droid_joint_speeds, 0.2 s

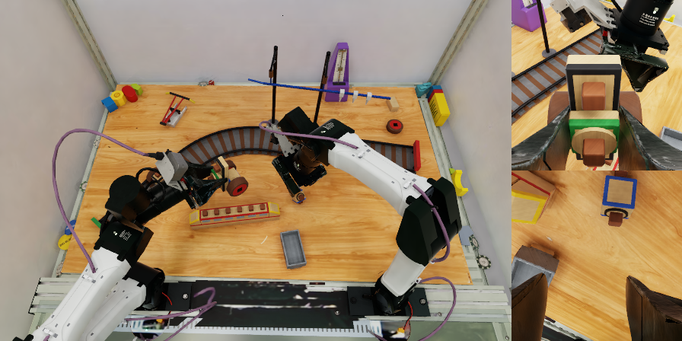R joints 40 98 86 -61 -2 4, 260 -78 138, 20 22 -95, 59 -80 -6, 55. L joints -22 35 28 12 35 -4, 214 118 281, 56 -83 8, -83 -56 3, 31. Camera -178 10 953, 51 3 -86, 2 -100 -2

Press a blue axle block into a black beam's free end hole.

[-0.07, 0.35, 0.16, -0.47, -0.10, 0.03, 0.36, -0.07, -0.06, -0.23, 0.57, 0.01, -0.27, 0.78]
